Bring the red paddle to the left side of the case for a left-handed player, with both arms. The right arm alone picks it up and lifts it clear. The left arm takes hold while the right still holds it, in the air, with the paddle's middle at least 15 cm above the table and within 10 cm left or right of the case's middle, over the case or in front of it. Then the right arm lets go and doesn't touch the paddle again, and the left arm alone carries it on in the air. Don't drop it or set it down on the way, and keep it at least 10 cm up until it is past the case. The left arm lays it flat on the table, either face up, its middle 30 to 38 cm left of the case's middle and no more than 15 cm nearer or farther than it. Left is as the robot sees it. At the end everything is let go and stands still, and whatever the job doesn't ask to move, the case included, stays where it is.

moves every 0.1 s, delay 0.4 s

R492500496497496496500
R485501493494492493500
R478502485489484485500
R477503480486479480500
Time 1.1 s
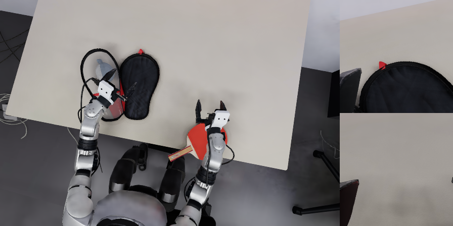C582 R539706289498531595597522495085e525693207 L460696317557515581581505442085e427694233

R477505475483475476500
R475507473482473476500
R478506473483473475500
R479507473484473475500
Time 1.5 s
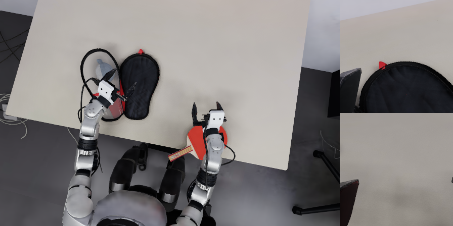C582 R535706286490539592599511506085e527692206 L460696317557515581581505442085e427694233

R482507472484473475500
R484507472484473475500
R487507472484474475500
R488508472484474475500
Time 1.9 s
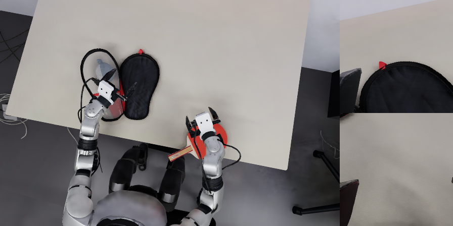C582 R528706278478561576592486538085e535686204 L460696317557515581581505442085e427694233

R490508472485474475500
R491508472485474475500
R493507472486473475500
R494506473486473474500
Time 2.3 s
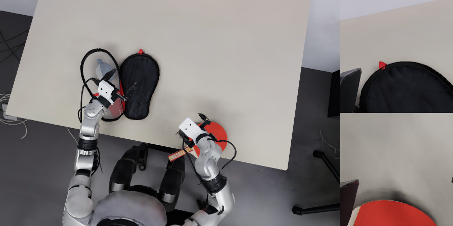C582 R522707269476580555566472570085e541677206 L460696317557515581581505442085e427694233

R496506473487473475500
R497505474487473475500
R498506474488472476500
R499505476489472476500
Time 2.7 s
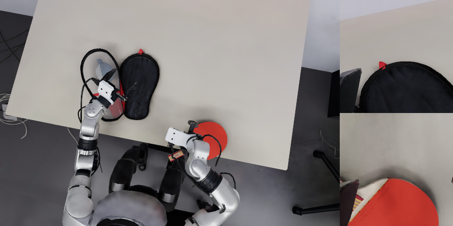C582 R517708260487594532529472592085e542668210 L460696317557515581581505442085e427694233

R503505479491474480500
R506504483493477483500e495480506
R509502489496483489500e499481501
R510502491497488494500
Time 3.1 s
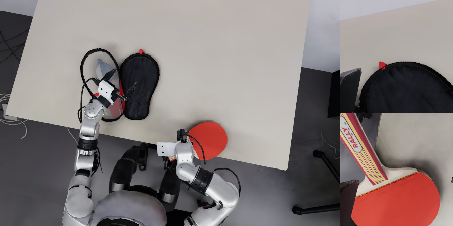C582 R515710251507598516489485598085e540661214 L460696317557515581581505442085e427694233

R507503495498494498500
R502500501
R499498505
R499497506
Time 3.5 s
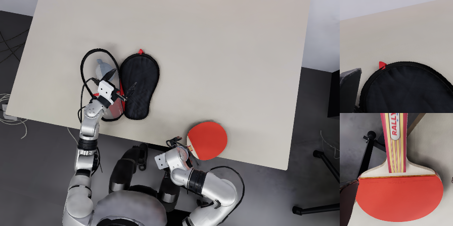C582 R516711245523597512461498592085e538655216 L460696317557515581581505442085e427694233

R499497506
R499497506
R499497505
R500498504
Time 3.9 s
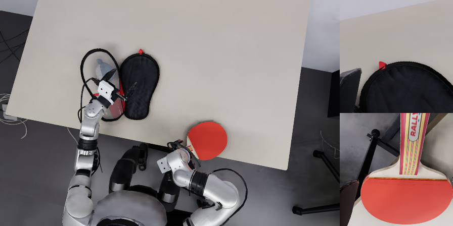C582 R517712244523597510457501590085e539654215 L460696317557515581581505442085e427694233

R500499503
R501499502
hold
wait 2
R500508500500502500463
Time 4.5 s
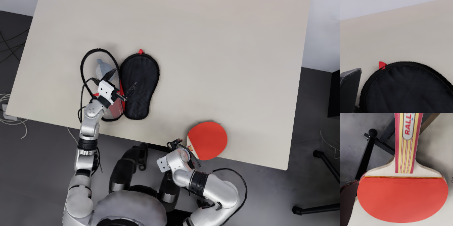C582 R517711245523597512456499590085e539654215 L460696317557515581581505442085e427694233

R500517501500502500463
R500524501499503500476
R501527500499502500495
R501524500
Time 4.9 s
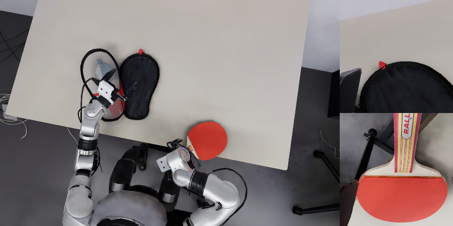C582 R517711245523597512457499590079e539655215 L460696317557515581581505442085e427694233

R501521499
R501515499
R500513499
R501508499500500499493
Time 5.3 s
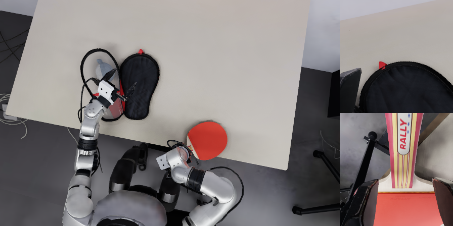C582 R516719245522597511459499591049e538659217 L460696317557515581581505442085e427694233

R500505498499500500493
R501503497499500500495
R500503497
R500502496
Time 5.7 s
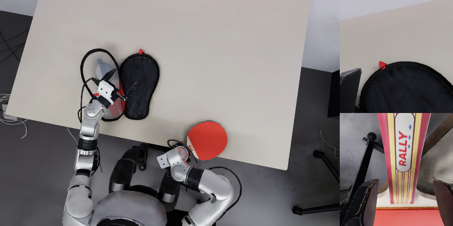C582 R516723246523597512459498591047e537662217 L460696317557515581581505442085e427694233

R500502497
R500502497499500500460
R500502498499500500460
R500501498499500500472
R500501498499500500472
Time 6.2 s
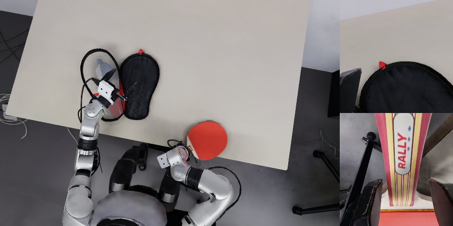C582 R517724246523597512460498591042e537662217 L460696317557515581581505442085e427694233

R500501498499500500472
hold
hold
hold
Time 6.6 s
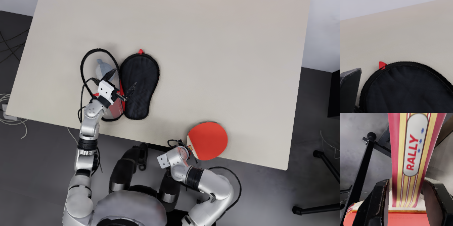C582 R517724246523597512459498591029e537662217 L460696317557515581581505442085e427694233

hold
R498488502502499500490 L499499497498502497500
R496475506505498500490 L498498494496504495500
R485457516514493503490 L496497489492507489500
R476444528522489508490 L494495485490509486500
R468443532527485511490 L493494481488511483500
R466445534529484513490 L492492480488512482500
R462449534530483514490 L492492479487512480500
R463450535531483514490 L491491478486512480500
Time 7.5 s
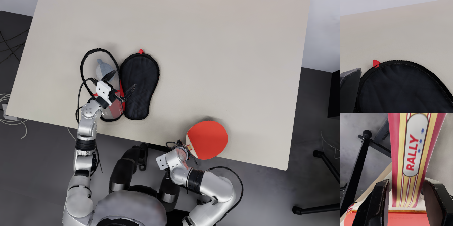C582 R514716247521596519455492589029e538658216 L460696315562516577578496437085e425694232

R461452535531483515490 L490492477486512480500
R462452535532483515490 L490492477486513480500
R462454533532483515490 L490492477486513480500
R463455532531484515490 L488491477486512480500
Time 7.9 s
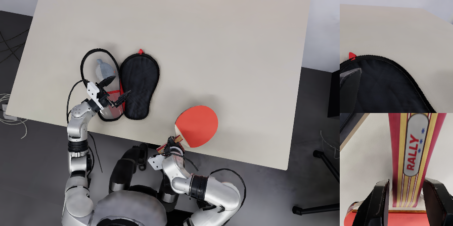C582 R504700256501588547445461574029e539653214 L459695308575512565565472430085e421693231

R463456532531484515490 L487491476485512480500
R462457531531484516490 L487490475485513480500
R463459529532484516490 L485488474486513480500
R463459528532484516490 L484488474486512480500
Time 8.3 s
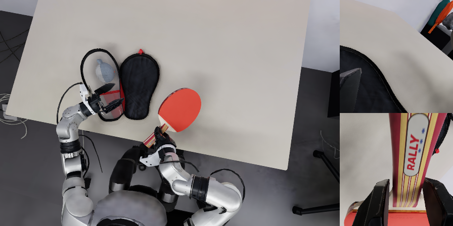C582 R491688265475568569442432546029e540654214 L457692299586503552546448428085e417692230

R463461527532484515490 L483487474487511480500
R464464525531484515490 L482487475487511481500
R465470523531484515490 L482487477489509484500
R465474521531485515490 L482488480491508487500
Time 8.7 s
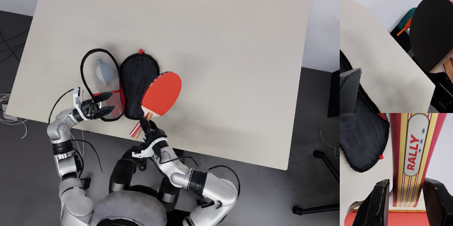C582 R478679273451538578452413512029e537659217 L455689290592491539522429433085e413690229

R468482517528487513490 L486490484494506490500
R473488513525489512490 L488491488495504492500
R481495508519493508490 L492495493497502495500
R487499505514496506490 L494496497498500497500
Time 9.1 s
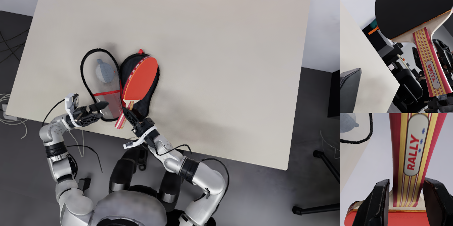C582 R464672281432503573470408475029e530665222 L450686281593478529499418443085e410689227

R495496503509498503490 L496497499
R499493502506499502490 L496498500e494496497
R501490501505500501490 L497498500e494496497
R500489500504500502490 L497499500
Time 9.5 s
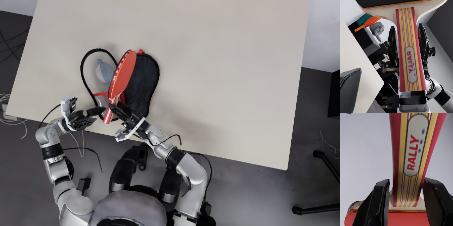C582 R454672284424478561487413452029e519672226 L448683277593473526490416447085e407688226

R499489500504500501490
R499489500504500502490 L498500500
R499490500503500501490
R500492501
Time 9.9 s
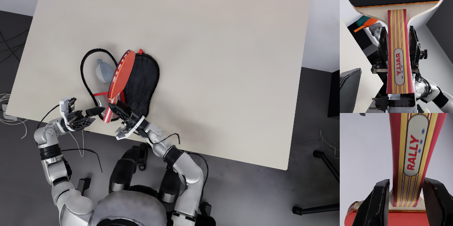C582 R454674284424475560488415449029e517674226 L447683276592472526490416447085e406687225

R500495501
R501498501
R501499500
hold
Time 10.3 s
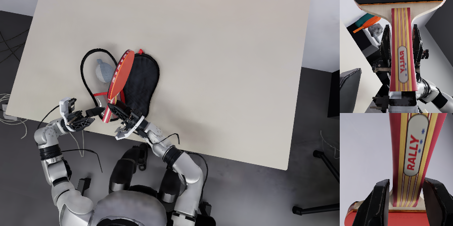C582 R454672284424473559489416447029e517674226 L447683276592472527489416447085e406688225

hold
hold
hold
L509497503501500500470
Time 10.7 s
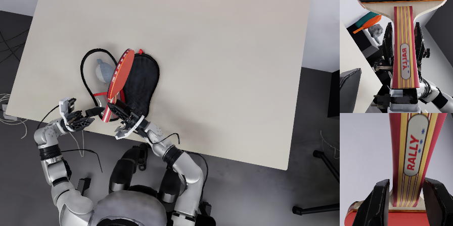C582 R454671284424472559489416446029e517673226 L447683276592472527489416447085e406687225

L518495507501501499470
L523491508502501498482
L523491507
L518493504
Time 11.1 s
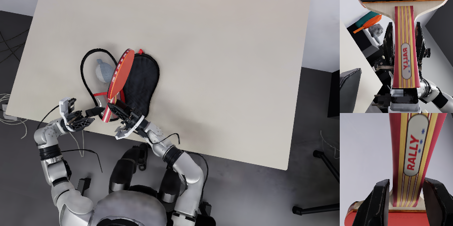C582 R454671284424472559489416446029e517673226 L447683277592472527490415448079e406688225

L514493502
L508495501501501499488
L505496500501501498488
L503497499501501499493
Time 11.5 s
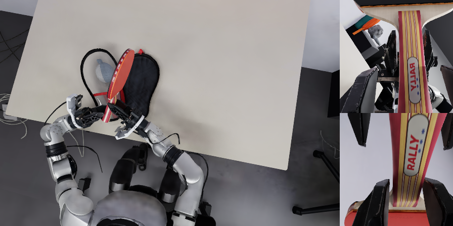C582 R454671284424472559489416446029e517673226 L454681279592471527489416447056e410689227

L503498499
L502498499
L502498499
L502498499501501499460
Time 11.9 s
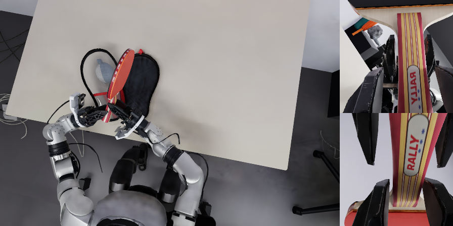C582 R454671284424472559489416446029e517673226 L456680280592471527489416447045e412690228

L501498500501501499460
L501499500500500500469
L501500500500500500472
L500500500500500500472
L500500500500500500472
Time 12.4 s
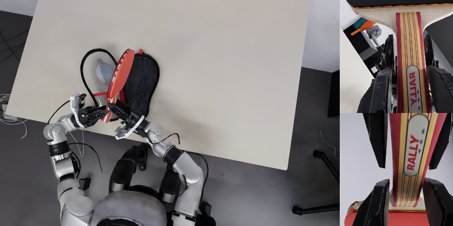C582 R454671284424472559489416446029e517673226 L457680280592470526488416446029e412690228

hold
hold
hold
hold
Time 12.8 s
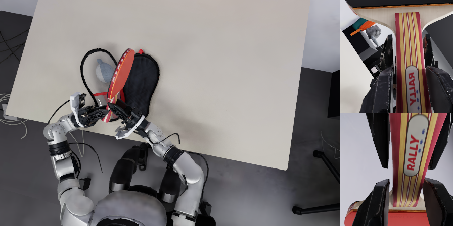C582 R454671284424472559489417446029e517673226 L457680280592470526488417446028e412690228

R499500500500500501529
R499501500500500500529
R500501501500500500525
R502502502500500500506
R501501501
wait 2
R509504492499500500529 L490498503499498503490
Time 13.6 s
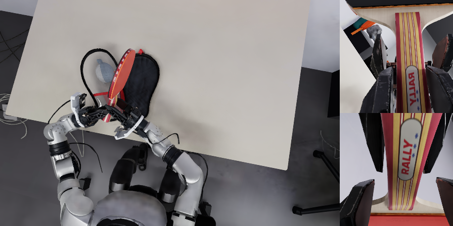C582 R453670284424471559489417446056e517673226 L457680280592471526489416446028e412690229

R519506484499500500528 L481498507498495507490
R530504476500500500517 L466499511497491514490
R531501470 L457500513496488518490
R525497473 L448501512494484523490
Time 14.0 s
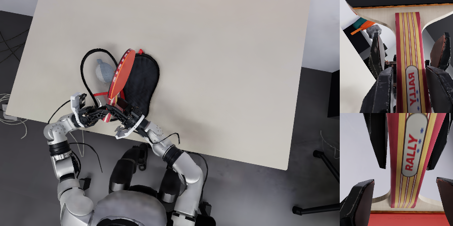C582 R454671284424471559489417445062e518673226 L457680280592471526489416446028e411689228

R516495479 L445502511493483524490
R506496488 L443505509493482526490
R503499494 L441508509493481526490
R500501498 L442510507493482526490
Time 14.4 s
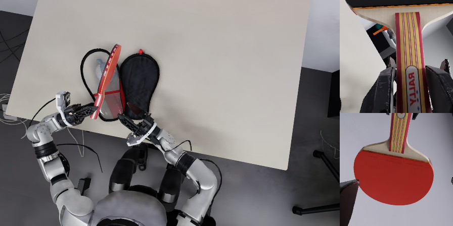C582 R465672277425472560488417446084e528673221 L444680283592488537509415449028e405683228

L440512506493481527490
L440514505493481528490
L439515504493481528490
L437518504494480528490
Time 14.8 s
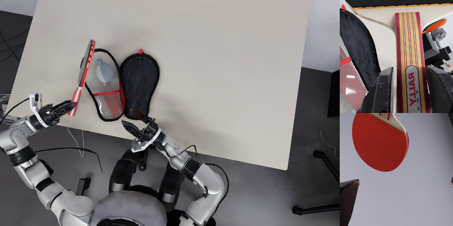C582 R468670273424471558490417446084e533672218 L423682287582518555544420460028e398672225

L435521503493480529490
L435526501493480529490
L435529500493480530490
L437541498493480529490
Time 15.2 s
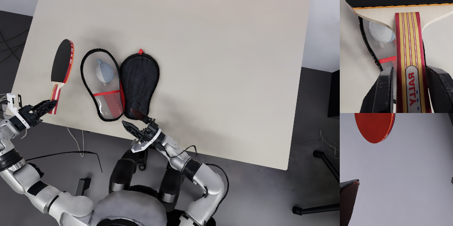C582 R468671273424472558490417446084e533673218 L402686288559544567573436478028e395664224

L442547499494481528490
L455551499495484523490
L465549500497487520490
L476544500498490516490
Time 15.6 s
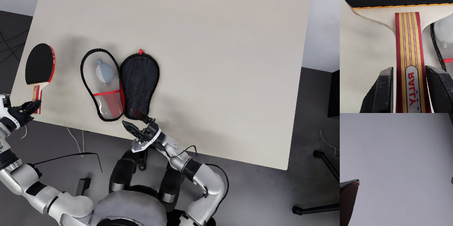C582 R468671273424471558490417446084e533673218 L380696289527564572592462499028e395663224

L481540499499492514490
L485532499499493512490
L487527498499494511490
L488521496498495509490
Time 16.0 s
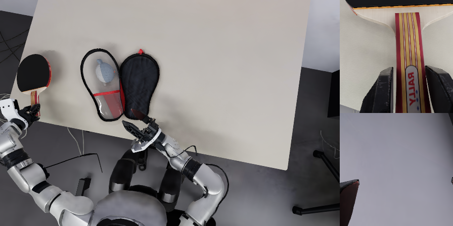C582 R468671273424471559490417446084e533673218 L368715288500572569597484516028e396671223

L490519494497496507490
L490513493496496506490
L491508493496497504490
L492505492496498503490
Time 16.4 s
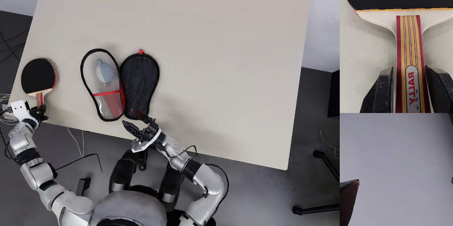C582 R468671273424471559490417446084e533673218 L366725289489570570597493521028e399678223

L493505492496498503490
L492504492496499504490
L493504493496499503490
L493504493497498503490
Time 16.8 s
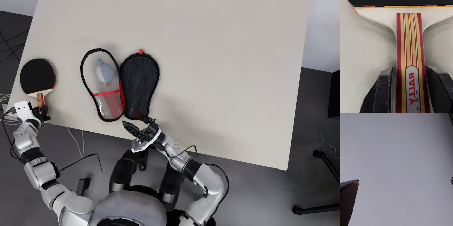C582 R468671273424471559490417446084e533673218 L365728289486570570597496524028e400679224

L494504494497498502490
L496504495498499501490
L499504497
L499504497
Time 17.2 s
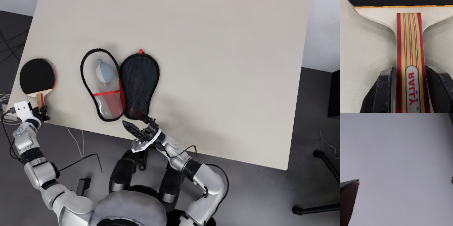C582 R468671273424471559490417446084e533673218 L364728289485570570597497523028e400679224

L500504497
L500503497
L500503497
L500503498
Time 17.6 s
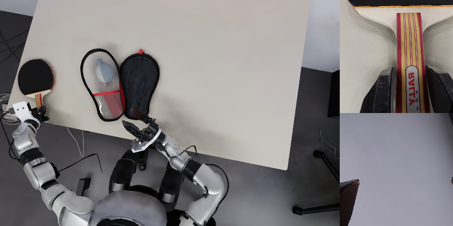C582 R468671273424471559490417446084e533673218 L363728288484570569597499524028e399679224

L500503498
L500503498499499500525
L500503498499499500525
L501502499499500500520
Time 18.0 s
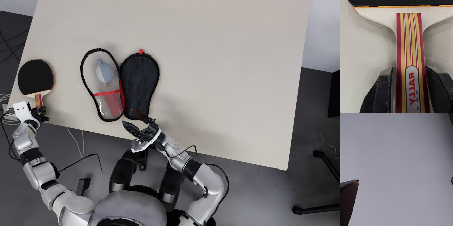C582 R468671273424471559490417446084e533673218 L363728288483570569597499524028e399679224

L504497504
L504497504
L504497504
L502498504
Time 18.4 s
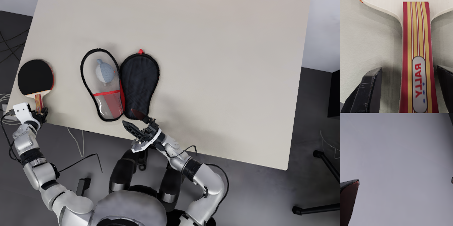C582 R468671273424471559490417446084e533673218 L362729286481572566596501526049e399679223

L502486502502501500534
L501475499501500500534
L502462494502500500521
L503455491
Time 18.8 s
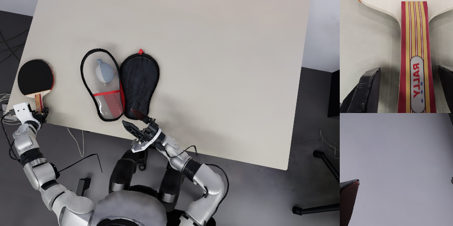C582 R468671273424471559490417446084e533673218 L362730286482573566597500526050e399679223

L505462490503500499500
L506469493504500499500
L503480498503500499500
L500486501503500500500
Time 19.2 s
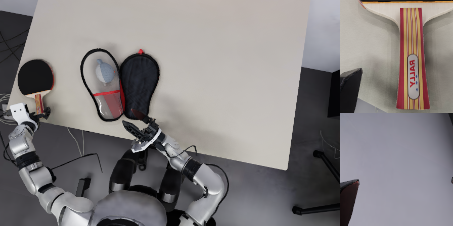C582 R468671273424471559490417446084e533673218 L363723283482574565597501525083e397678219

L498491502
L498493502
L498493502
L498494502
